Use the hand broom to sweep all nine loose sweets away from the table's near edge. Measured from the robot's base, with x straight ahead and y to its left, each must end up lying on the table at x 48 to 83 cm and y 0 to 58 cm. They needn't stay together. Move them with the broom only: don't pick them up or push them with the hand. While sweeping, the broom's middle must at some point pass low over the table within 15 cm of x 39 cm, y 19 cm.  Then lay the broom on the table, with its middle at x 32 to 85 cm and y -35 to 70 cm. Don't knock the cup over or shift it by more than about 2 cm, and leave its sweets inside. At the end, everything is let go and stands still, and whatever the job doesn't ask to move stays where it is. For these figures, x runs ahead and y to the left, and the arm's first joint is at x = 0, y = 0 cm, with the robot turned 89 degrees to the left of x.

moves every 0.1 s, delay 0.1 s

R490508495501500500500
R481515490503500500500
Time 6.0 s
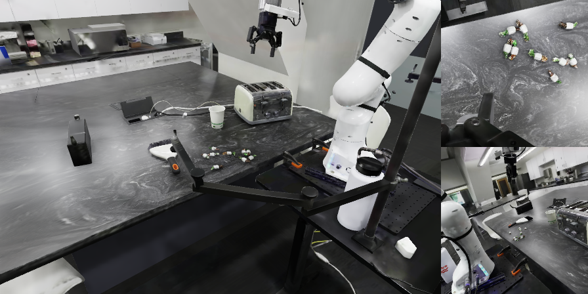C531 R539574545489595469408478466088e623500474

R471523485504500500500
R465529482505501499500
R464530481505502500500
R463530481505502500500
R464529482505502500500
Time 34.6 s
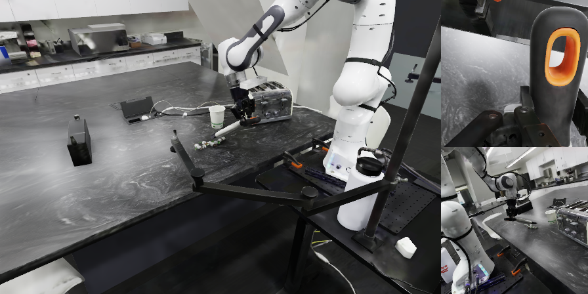C531 R527638522529592473432500427034e594504498

R498501500
R498501500
R498501500
R498500500
R498500500
R498500501
R489506493502498503490
R480513486505496506490
R470520479507495510490
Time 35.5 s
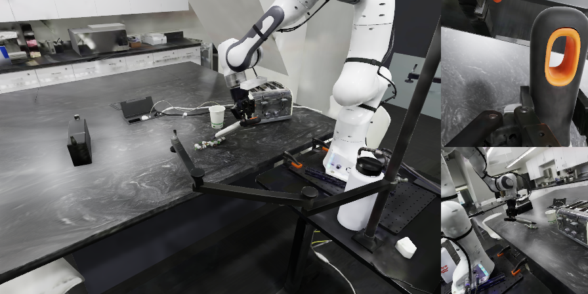C531 R525639520528592474434499425034e593504498

R466526475509494512490
R467527474510495512490
R466527476511495512490
R465528478511495512490
R463528480511495512490
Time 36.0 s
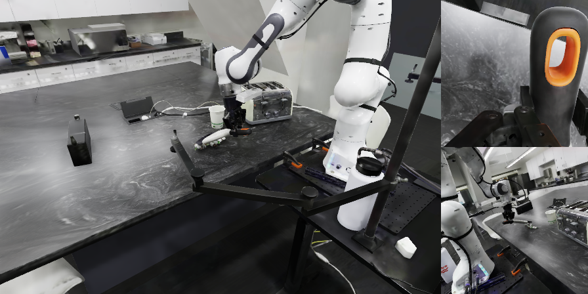C531 R513648510516597484441497419034e589506497

R471522485509497510490
R470523485509497510490
R467524485509497511490
R462526482510496512490
R470522485508497510490
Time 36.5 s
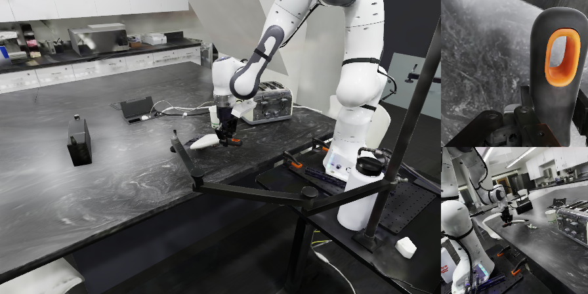C531 R502656504505600495447498416034e583509499

R468523484507497510490
R463523485507497511490
R457525484508496512490
R465520486506497510490
R468523487505497509490
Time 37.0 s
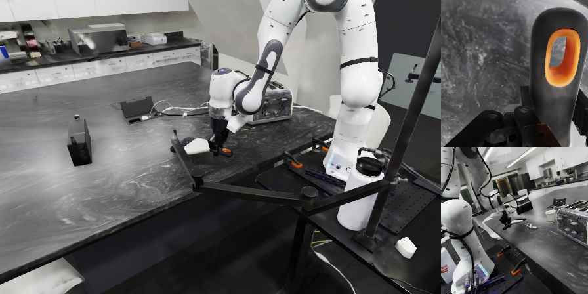C531 R491664498493600503452500412034e573514499

R471524490505498508490
R472525491505498508490
R478519492503498506490
R484519493502499504490
R488518495501499504490
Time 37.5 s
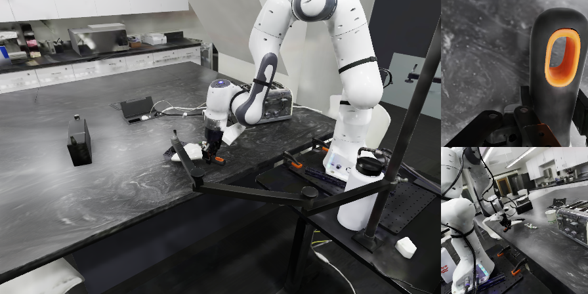C531 R485670497489599507454501411034e566519497

R490517497501500504490
R492516496501500503490
R493513495
R493511494501500503490
R493511495501499503490
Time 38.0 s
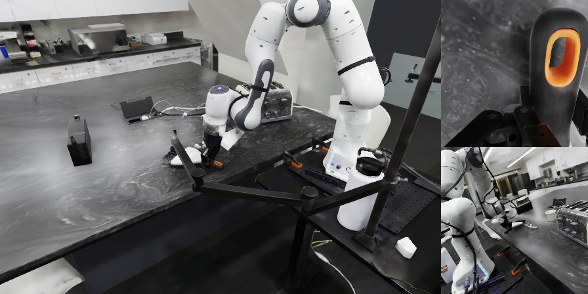C531 R484675497488599507454501411034e562523496

R494511495501499503490
R494512495500499503490
R494509495500500503535
R494506495500500503535
R495504496501500503535
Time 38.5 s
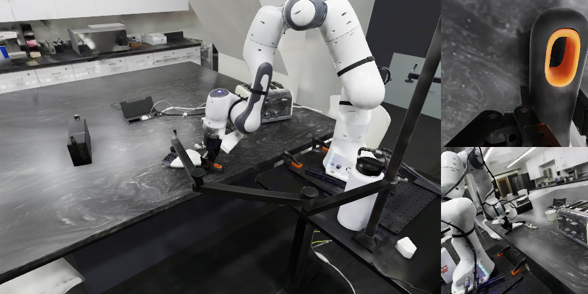C531 R483678497488599507454501411042e560524496

R496504495501499503528
R497505495501499502519
R498505494500500502511
R498505494
R498505494
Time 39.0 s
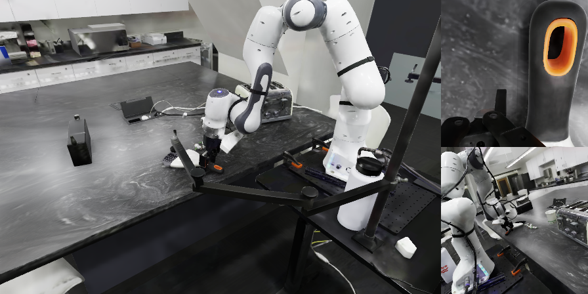C531 R483678497487599507454501411070e560525496

R498505494
R498505494
R499504495
R499503497
hold
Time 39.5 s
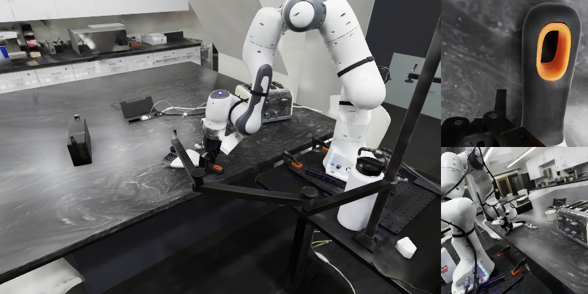C531 R483679496486599507454500411070e559525495

hold
hold
hold
hold
hold
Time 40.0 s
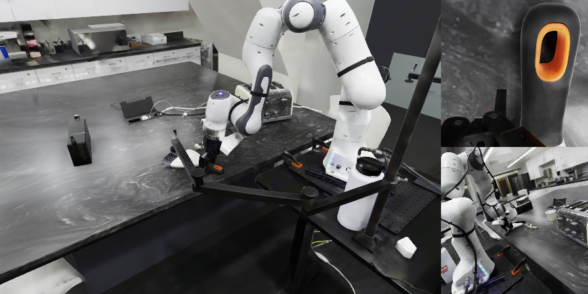C531 R482679496485599507454500411070e560524495

hold
R500481500
R500462500
R499439503500500500508
R502422508501500498508
R503414516501499497512
R505413521501498497506
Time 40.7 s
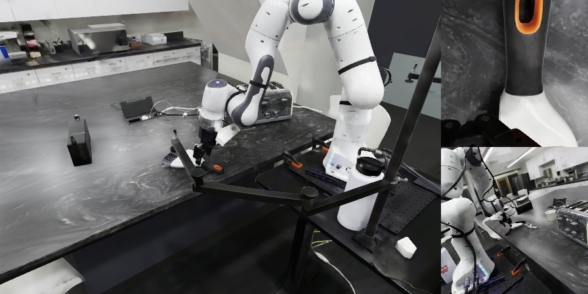C531 R476662497482598507452498412079e568518495

R506421523501498496510
R506430522501498496505
R509454513500497496500
R510474505499497496500
R512491499499497496500
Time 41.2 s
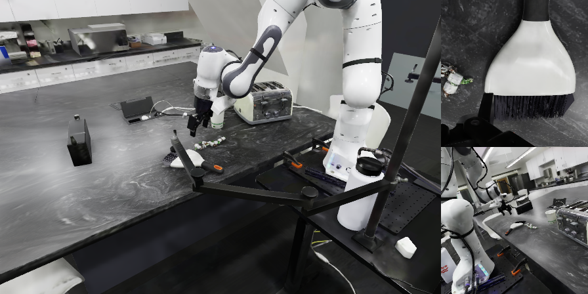C531 R473638504482598509452500412088e581509494

R512498497498498496500
R511499498498498496500
R511499498498498496500
R511499498498498496500
R511499498499498497500
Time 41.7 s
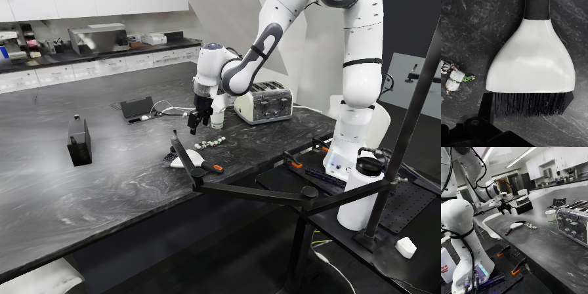C531 R474638504483598509453500412088e582508493

R510499498499498497500
R510499498499498497500
R510499498499498497500
R510499498499498497500
R510499498499498497500
R510498499499499497500
R508498500
R506497500
R504497500
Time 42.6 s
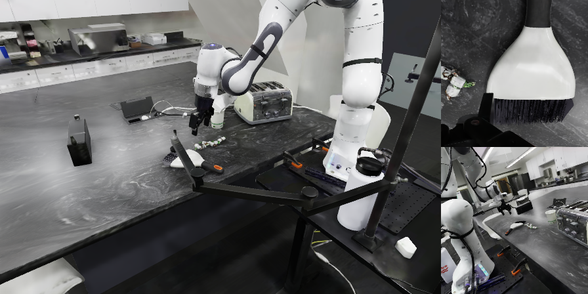C531 R475638504485599508454500411088e582508494

R504496500
R504496500
R504496500
R504496500
R504496500
R503497500
R503498500
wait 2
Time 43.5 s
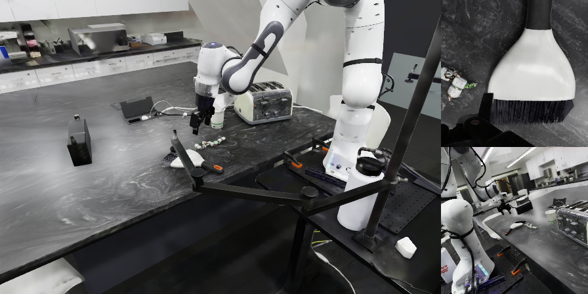C531 R476637504485599508454501411088e583508493

hold
hold
hold
hold
hold
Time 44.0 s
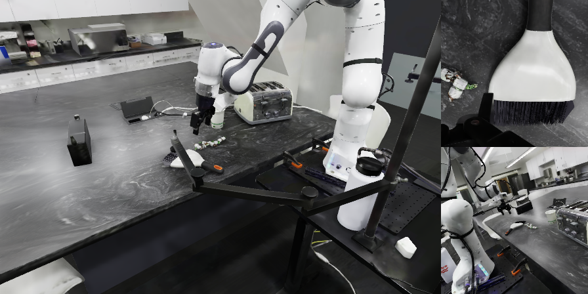C531 R477638504486599508454501411088e583508493

hold
hold
hold
hold
hold
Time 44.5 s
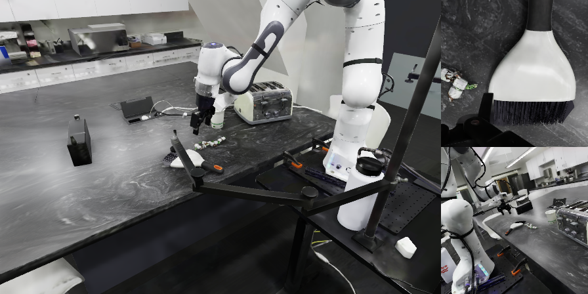C531 R477638504486599508454501411088e583508493

hold
hold
hold
hold
hold
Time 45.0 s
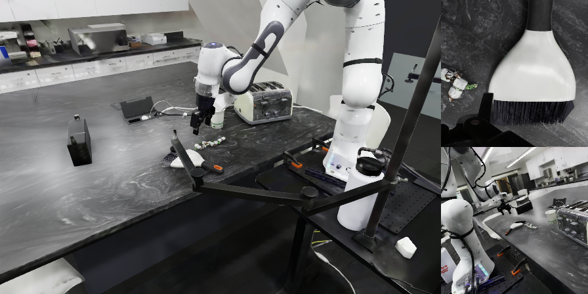C531 R477638504486599508454501411088e583508493

done
